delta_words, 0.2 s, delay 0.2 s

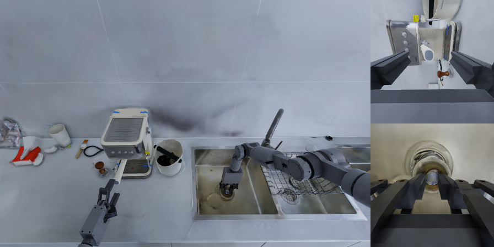R 244 980 486, 0 100 -4, 100 0 0, 24. L -295 704 365, 8 17 98, -1 99 -17, 74. Base. Camera 1014, 0 68 73, 100 0 0

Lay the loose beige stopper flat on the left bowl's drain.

R left 1 down 2 away 6 close 5 L right 0 B500500500
